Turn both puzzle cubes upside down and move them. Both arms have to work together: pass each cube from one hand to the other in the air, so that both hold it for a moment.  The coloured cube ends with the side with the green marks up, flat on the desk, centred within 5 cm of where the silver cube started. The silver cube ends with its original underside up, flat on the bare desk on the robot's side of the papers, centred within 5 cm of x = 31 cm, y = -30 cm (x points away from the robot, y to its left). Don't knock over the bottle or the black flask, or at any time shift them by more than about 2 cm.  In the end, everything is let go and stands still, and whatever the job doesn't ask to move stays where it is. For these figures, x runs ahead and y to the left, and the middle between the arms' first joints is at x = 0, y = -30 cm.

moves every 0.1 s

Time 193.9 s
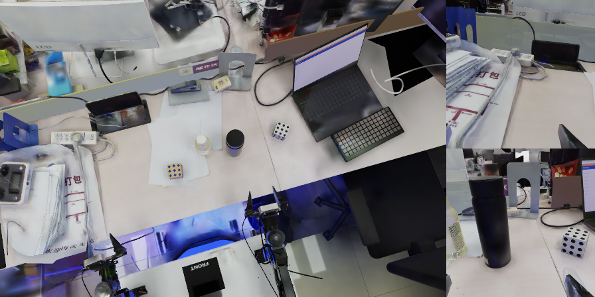C579 R536818275480502598598502520088 L382819230464509593593498536088

R505505513495504500500
R510510526491508500500
R514506532491511501500
R516499534493512502500
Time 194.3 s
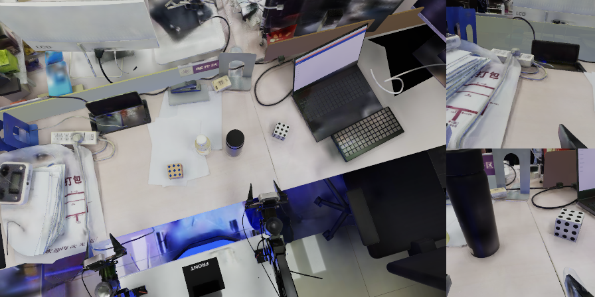C579 R539825283488518598599503512088 L382819230464509593593498536088

R513497527495510502500
R514501527494510502500
R515505531492511502500
R513503527494510502500
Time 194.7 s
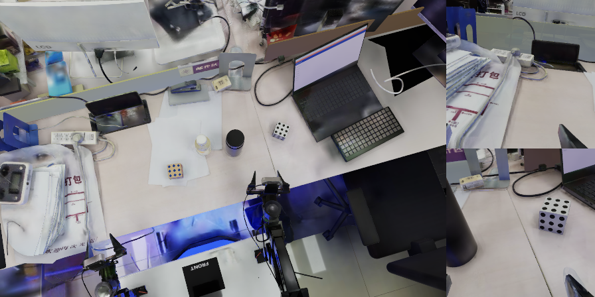C579 R544829294499530595600505499088 L382819230464509593593498536088

R513504527493510501500
R515505531491512501500
R514506526492510501500
R514509525491510501500
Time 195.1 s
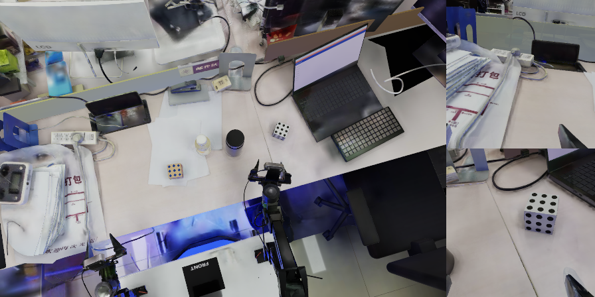C579 R548832305510541591599504487088 L382819230464509593593498536088

R515511529489511501500
R513508524491510500500
R513509522491510500500
R513509522491510500500
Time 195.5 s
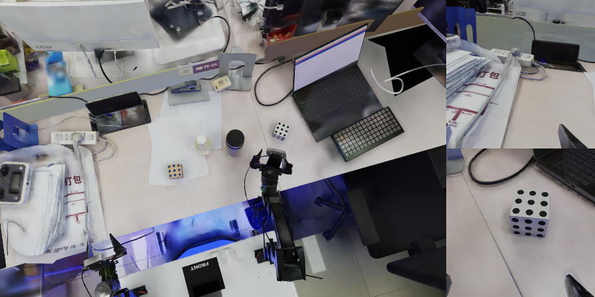C579 R552836315519553583597502476088 L382819230464509593593498536088

R513509521491510501500
R511506514494508501500
R509505511495506500500
R508504510496505500500
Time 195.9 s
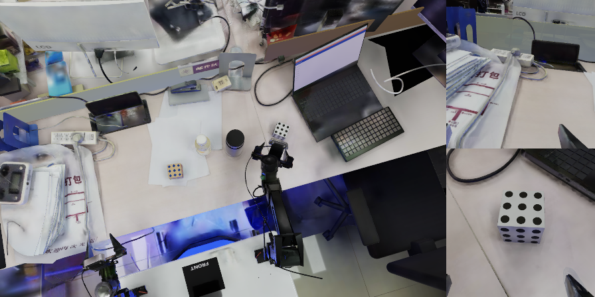C579 R555839321525560576595501468088 L382819230464509593593498536088

R508503509496505500500
R507502507497505499500
R507501506497505499500
R506501506497504500500
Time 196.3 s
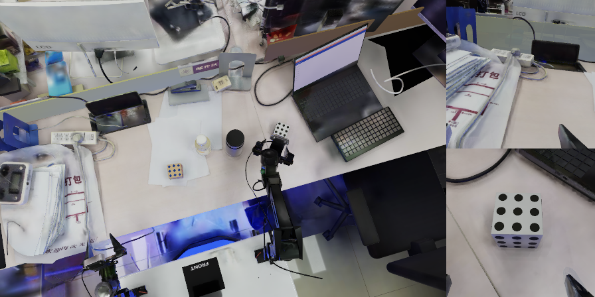C579 R557840324528563572594499465088 L382819230464509593593498536088

R506501506497504500500
R506502506498504500500
R505501503499503499500
R504499501
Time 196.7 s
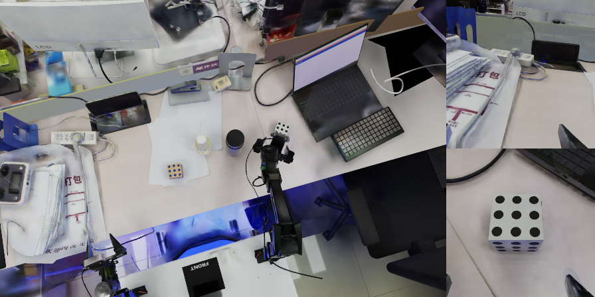C579 R557841326529565570593499463088 L382819230464509593593498536088

R504497500
R504497500
R503498500
R503498500
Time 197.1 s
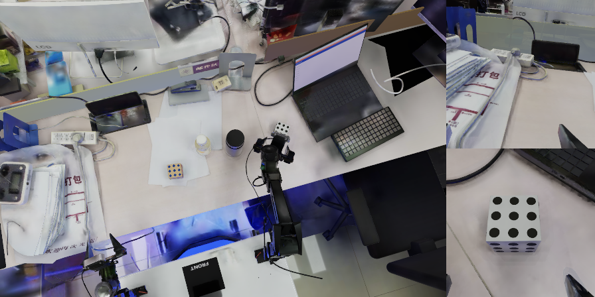C579 R558841326530565570592498462088 L382819230464509593593498536088

R502498500
hold
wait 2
R505505511
R509511521500501500500
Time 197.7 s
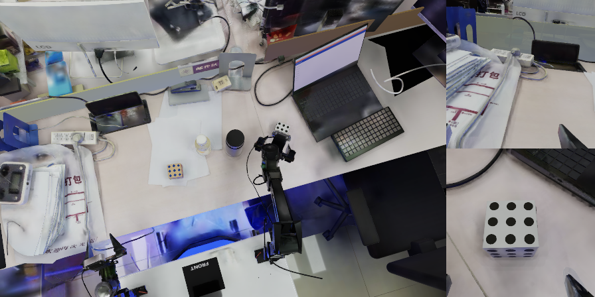C579 R560842328532564570592498460088 L382819230464509593593498536088

R510517525
R507518522
R506515519
R504512516
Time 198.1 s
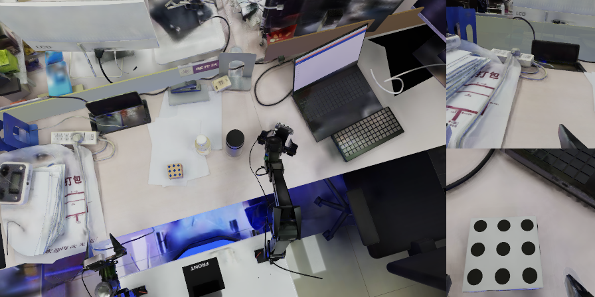C579 R564848335533565569591498459088 L382819230464509593593498536088

R503509513
R501508511
R501507509
R500506508
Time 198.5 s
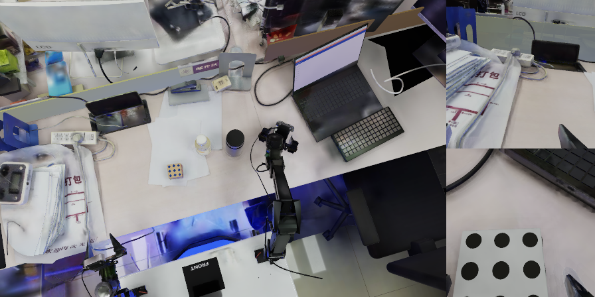C579 R565851339532565569591498459088 L382819230464509593593498536088

R501505507
R501505507
R500506507
R499505506
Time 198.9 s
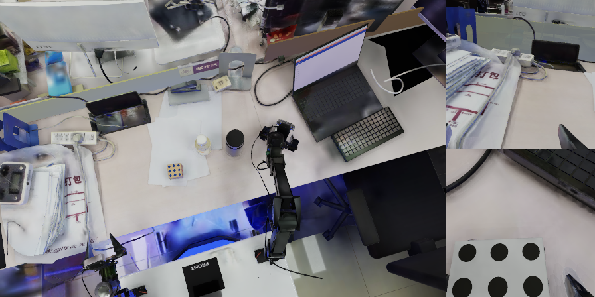C579 R566853341532565569591498459088 L382819230464509593593498536088

R499503504500499501460
R499501502500499501460
R498501501500499500460
R498502500500499500460
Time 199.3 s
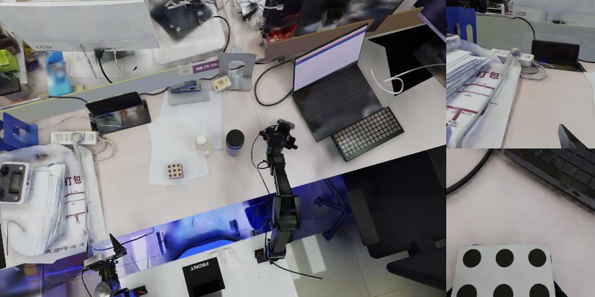C579 R566853342532565569591498459056 L382819230464509593593498536088

R498502500500499500460
R499502500500499500460
R498502500
R498502500
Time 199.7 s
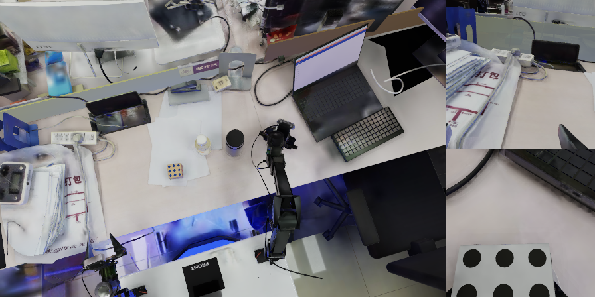C579 R566853342532564569591498459056 L382819230464509593593498536088

R499502500
hold
R499502499
R499502499
hold
R500502499
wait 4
R498488496498500503490 L510499505500504497500
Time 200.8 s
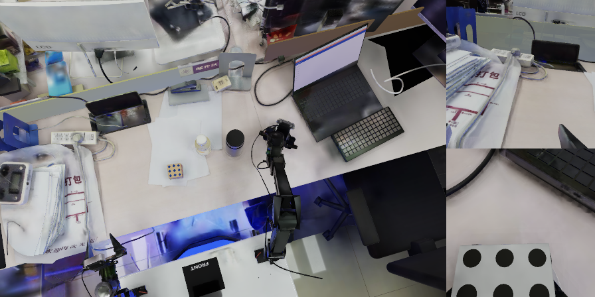C579 R566853342532565569592498460056 L383819231465510593594498535088

R497474493496500506490 L520498509500508494500
R491467484494501511490 L525494511501509492500
R488462482496502513490 L525490511502508491500
R489468484497502512490 L519491509502506492500
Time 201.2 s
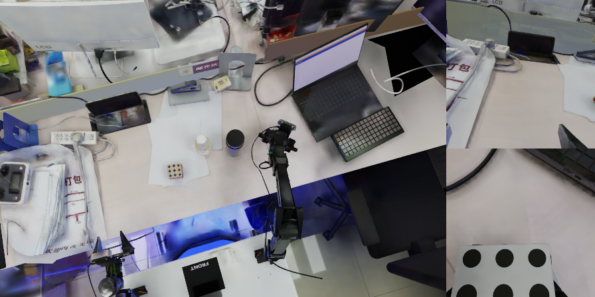C579 R561845335521575563592507461056 L393820235479514597597490522088

R486475480496502512490 L518491508502506492500
R483478476496502513490 L520491510501507492500
R483479478497502512490 L520491509502507492500
R482481478496501513490 L520491510502506492500
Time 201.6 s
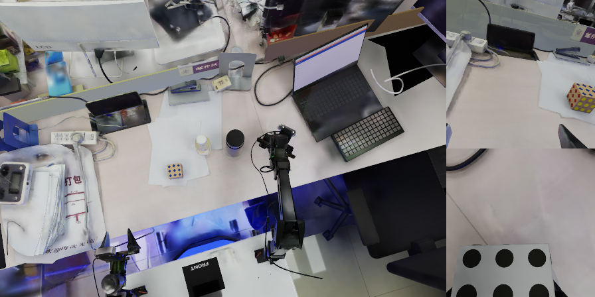C579 R555840326509583556589519458056 L401819238490517598597482513088

R480484474495501514490 L522491511502507491500
R482484476496501512490 L519490510502507492500
R481484476496502512490 L520489510503507492500
R479485474495502513490 L524490511502508491500
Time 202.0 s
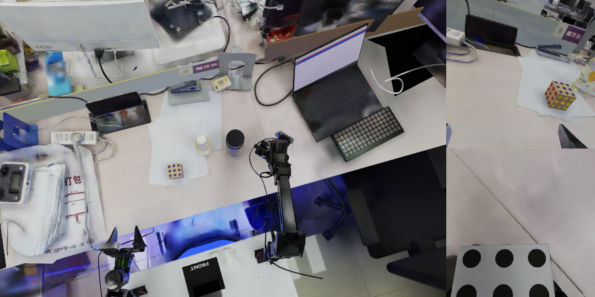C579 R547836315495588548584530455056 L409818242501519598596473504088

R481486476496501512490 L522490510502508492500
R481486476496501513490 L522489510503508491500
R479486474495501514490 L524489510502509491500
R480486477495501513490 L523489510502508491500
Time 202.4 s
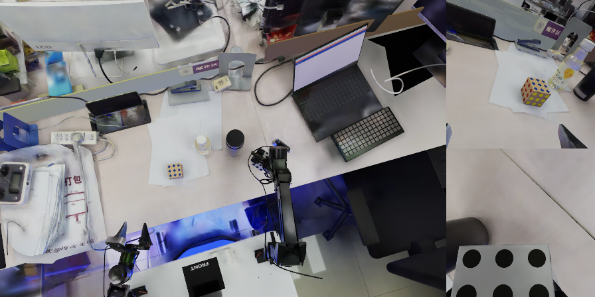C579 R539833305480589541578540451056 L418817246514519597593464494088

R477487478495501513490 L523489510502508491500
R475487476495501514490 L524490511502509491500
R476487478495501513490 L522489510502508492500
R474486481495501513490 L523489510503508491500
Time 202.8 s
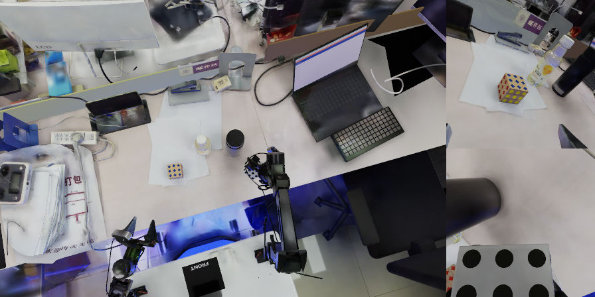C579 R530830296466588533570547447056 L426817249525518595588455485088

R471486481495501514490 L525489510502509490500
R473486482495501513490 L523489509502508491500
R471486484495501514490 L523488510502508491500
R468486485495501515490 L525489511502509491500
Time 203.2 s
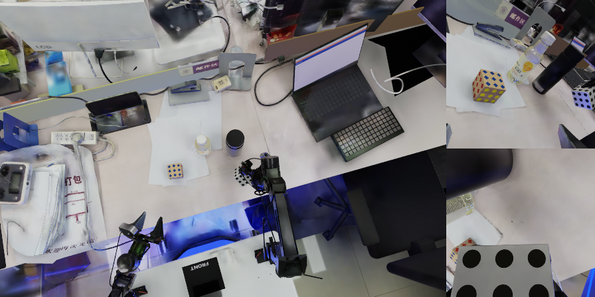C579 R519827289452584526562553442056 L435816253537516592581447477088

R470486487495500514490 L523489509502509491500
R468485491495501514490 L523489509502509491500
R465485491495501515490 L524489510502509491500
R467485493496501514490 L523489509502508491500
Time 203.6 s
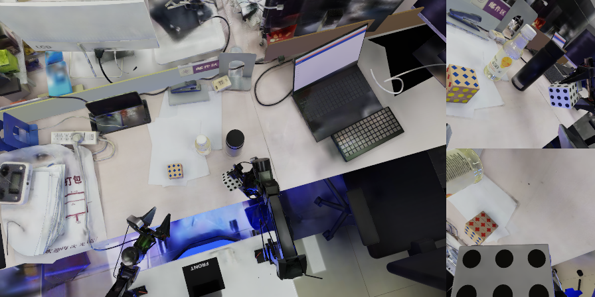C579 R507824284438577519552557437056 L444815257548513587573439469088

R467485493496501515490 L523489509502509491500
R464484494495501516490 L525489510502509491500
R467484494495501515490 L523490508502509491500
R466483495496501515490 L521489507502508492500
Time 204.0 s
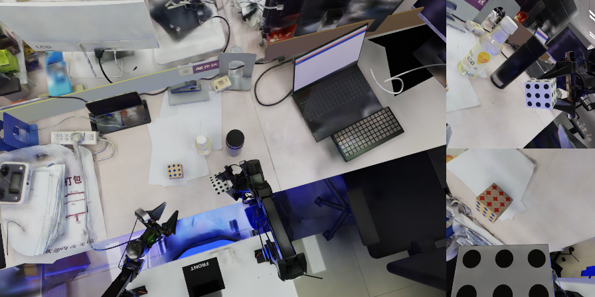C579 R495821281427567513542559431056 L452814261558508581563432462088

R464484494495501516490 L520490508501508492500
R466483495496500515490 L518491507501507493500
R467482495496500515490 L510493503501504495500
R468483496496501515490 L504493500501501497500
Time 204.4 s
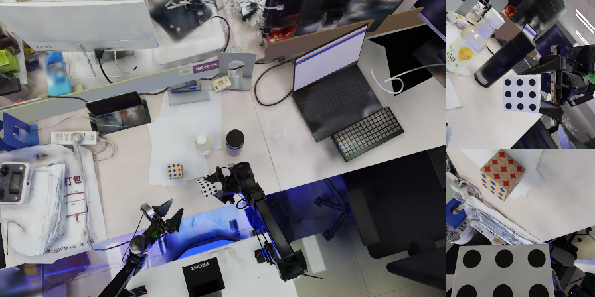C579 R482819278417555509531560426056 L458813263563505577556429458088

R470485496496501514490 L502494500
R478485499498500511490 L501495500
R482486499499500509490 L500495501
R484487499499500508490 L500495501
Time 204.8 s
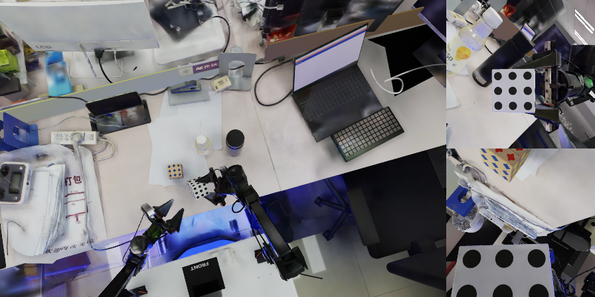C579 R475817277412546507524558422056 L458813262564504577555428458088

R486488499499500508490 L500496501
R488488500500500507490 L500497500
R489488500501500506490
R490489500501500506490
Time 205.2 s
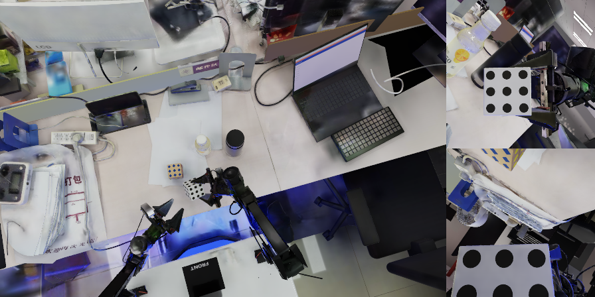C579 R471816276409542506521557420056 L458812263564503577555428458088

R491489500501500506490
R491489500501500505490
R492489500502499505490
R495490501502500504490
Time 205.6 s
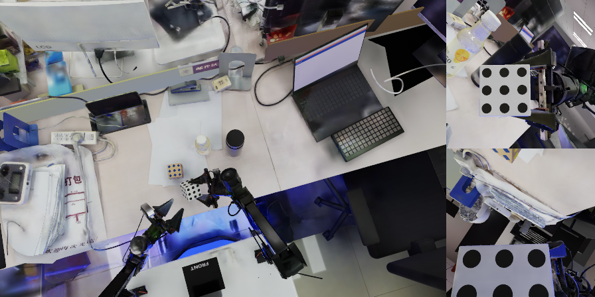C579 R468815275408539505519556419056 L458812263563503577555428458088

R498491502502500503490
R499491502503500502490
R499491502503500502490
R498491502503499502490
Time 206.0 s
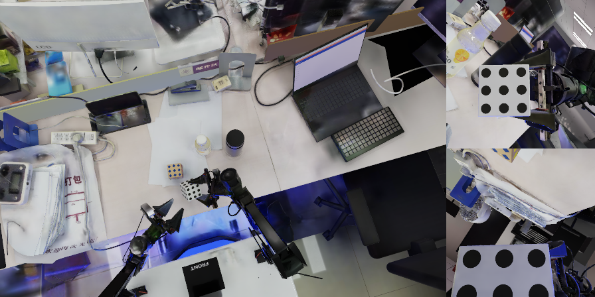C579 R468815275408538505518556419056 L458812263563503577555428458088

R499491502503499502490
R499493501503500502490
R499496500
hold
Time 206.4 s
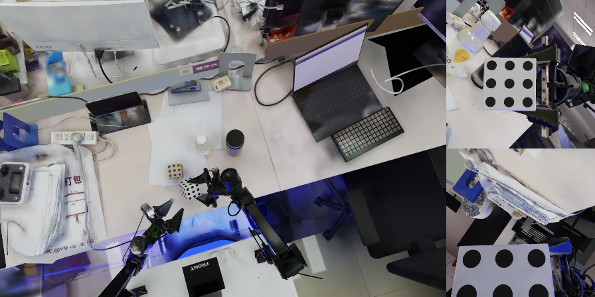C579 R468813276407536506518559421056 L458812263564503577555428458088

hold
hold
hold
hold
hold
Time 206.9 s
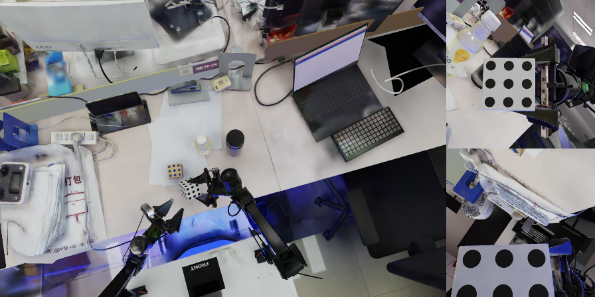C579 R468813276407536506517559421056 L458812263564503577555428458088

hold
L506498510501500501500
L512496519
L516499523
L515503520
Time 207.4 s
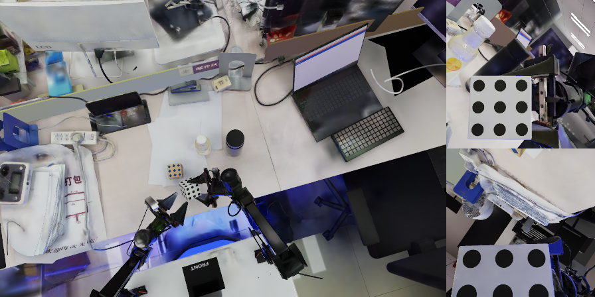C579 R468813276407536506517558421056 L463809269564502577555429456088

L513505516
L510504513
L508504511
L507505509
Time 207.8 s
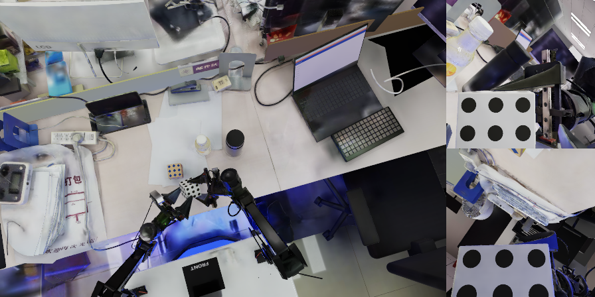C579 R468813276407536506517558421056 L467809274564501577555429456088

L506506507
L505505506
L505505506
L505505506
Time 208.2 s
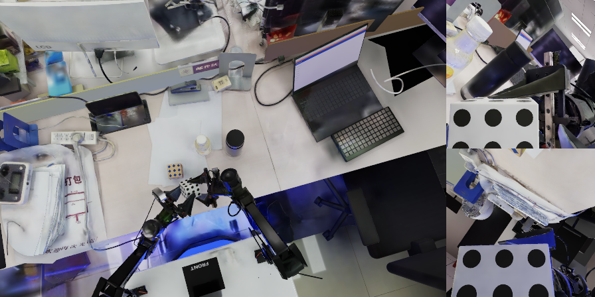C579 R468813276407536506517558421056 L469810277564502577555429456088

L505505506
L503505504499500502460
L501505501499500502460
L500505500499500502460
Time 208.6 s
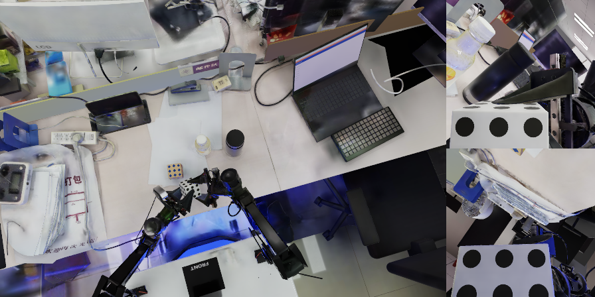C579 R468813276407536506517559421056 L469810278562502578556429458057

L502503499500502501460
L502503499500502501460
L502503499500502501460
L502503498
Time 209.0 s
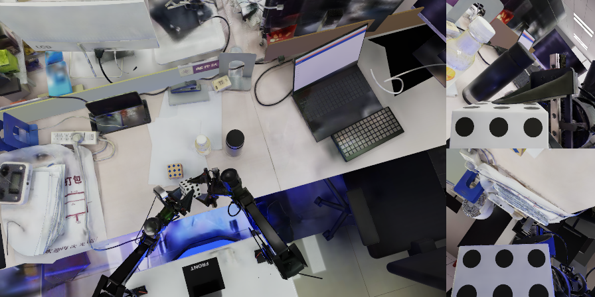C579 R468813276407536507517559421056 L469810278563502578556429457057

L502502498
L502502498
L502503498
L502502498
L502502498
L502502498
L502502498
L502502499
L502502499
L501502499
L502501498
L502501499
L501501499
R500500499499499500532 L501501499
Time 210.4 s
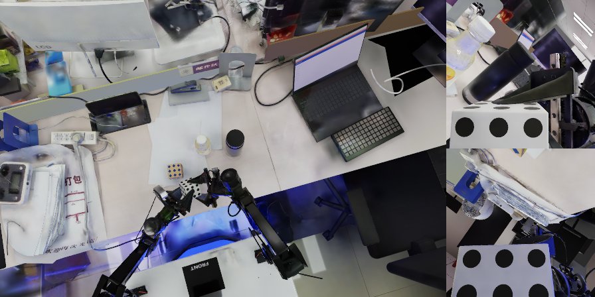C579 R468813276407536507517559421059 L470811278564503577556429456057

R500500499499499500532 L501501499
R500500500500499500526
R500499502501500500506 L492493507500493496490
L491491508501493496490
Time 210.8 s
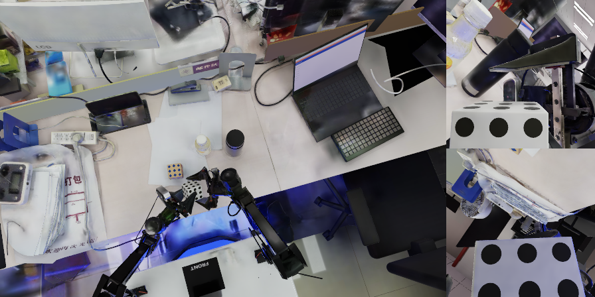C579 R467813275407536505518558421086 L471813277566505575556430456057

L494491506501495497490
L497493503501498498490
R512496500 L490500502499498502490
R524492499 L483505500497499506490
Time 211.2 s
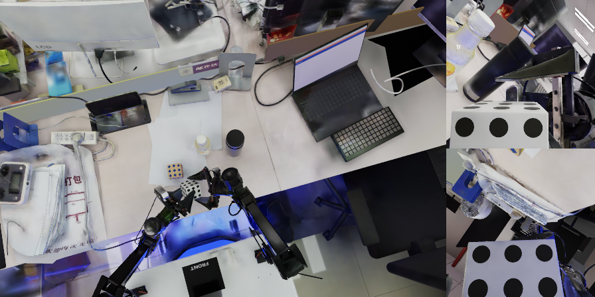C579 R470812276407536506518558421086 L469811278564505577557430457057

R533488497 L484514497494500511490
R535488495 L490522494491501515490
R527491495 L496520493492501514490
R524492496 L496521493492501515490
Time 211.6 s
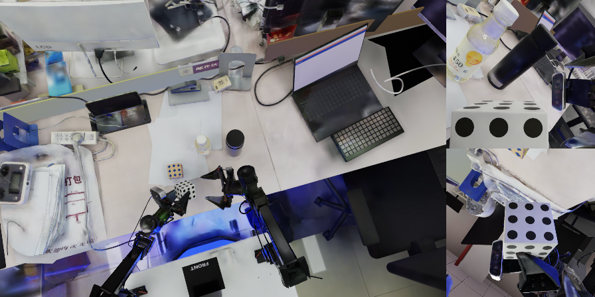C579 R482807276407536506517559421086 L464817276561521576568436463057

R526491496 L495522493491501517490
R519493496 L494525491489501520490
R507497495 L494526489489500521490
R501500496 L494527489489500521490
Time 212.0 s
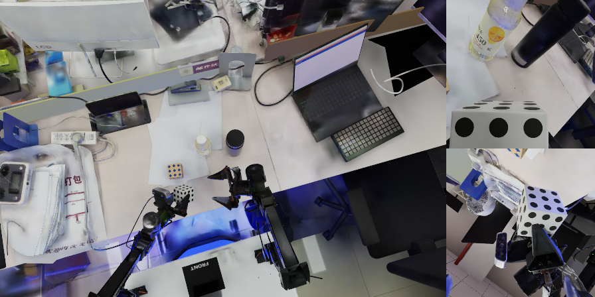C579 R488805275407536506517559421086 L462824274554543572581449470057

R500500498 L494527489489500521490
R500499498 L493526490488501521490
R500499498 L494527490488501521490
L493529490488500521490
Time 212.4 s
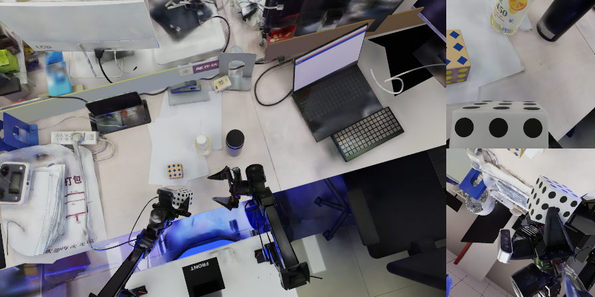C579 R488805275407536506518558421086 L461832271541563566591467475057

L493530489488500521490
L493529491488500521490
L493528492488500521490
L493528493488500521490
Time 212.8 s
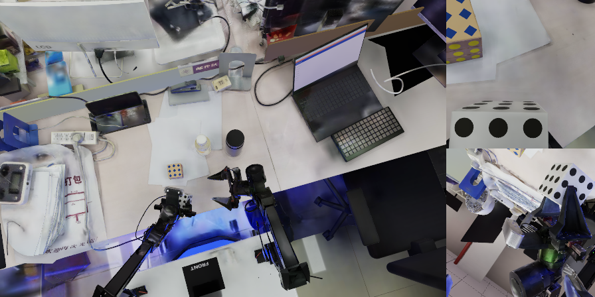C579 R488805275407536506518558421086 L460841269524579557597486478057

L493526494488500520490
L494520494491500514490
L494516495494500509490
L495514496496500507490
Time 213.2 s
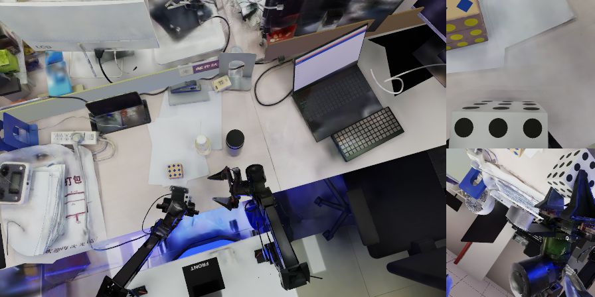C579 R488805275407536506518558421086 L459847269513586550598498478057

L496513497497501506490
L497512496497501505490
L497509497498500504490
L497508498498500503490
